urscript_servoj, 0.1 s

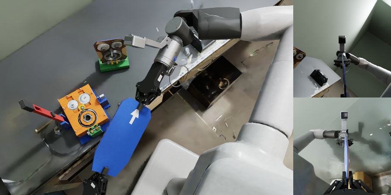R joints -57 92 44 -112 97 28 60, 303 -127 334, -3 99 -16, 74 -8 -66, 4. L joints -47 77 79 -114 -101 4 -58, 300 68 304, 4 -99 16, -75 8 66, 4. Camera 193 22 965, 16 -28 -95, -87 -49 0
servoj([-0.9981, 1.6100, 0.7702, -1.9605, 1.7009, 0.4916, 1.0520]) # right
rq_move(240) # right
servoj([-0.8235, 1.3470, 1.3773, -1.9904, -1.7613, 0.0753, -1.0099]) # left
rq_move(241) # left

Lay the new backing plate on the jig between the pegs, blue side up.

rq_move(146) # right
servoj([-0.8217, 1.3501, 1.3783, -1.9918, -1.7604, 0.0734, -1.0093]) # left
rq_move(255) # left
